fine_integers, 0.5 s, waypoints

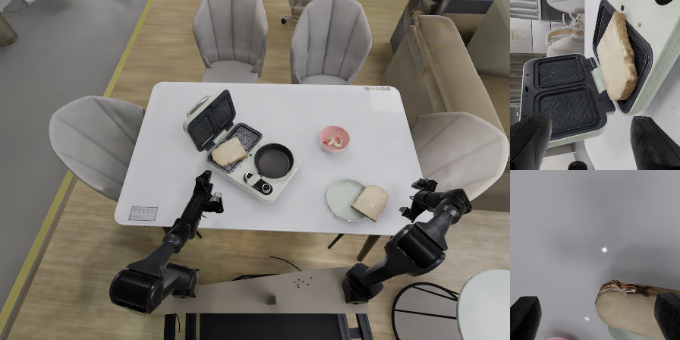R 284 -506 112, 40 6 -91, -78 54 -31, 83. L 316 223 168, 93 -20 -31, -31 5 -95, 54. Camera -102 28 1035, 47 3 -88, 3 -100 -2
28386,-50585,11207,-13237,24012,-2071,8340,31638,22304,16780,-13152,16123,-11815,5374

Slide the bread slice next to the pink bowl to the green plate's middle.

27935,-47715,9637,-13558,23774,328,3026,31862,22309,15231,-13332,16560,-11476,5481
